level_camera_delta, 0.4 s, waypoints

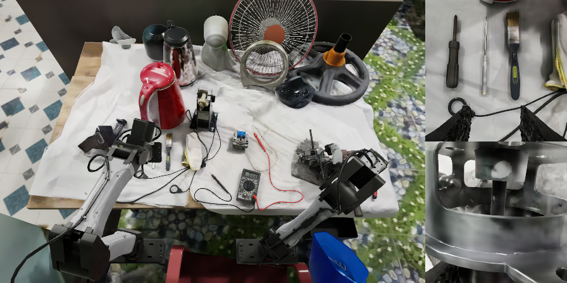R 436 941 414, -51 74 44, 86 37 35, 44. L -200 807 409, -1 87 49, 100 1 0, 40. Camera 968, 2 87 49, 100 -2 0

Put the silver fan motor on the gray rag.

R499496502501501501519 L500500500500500500501
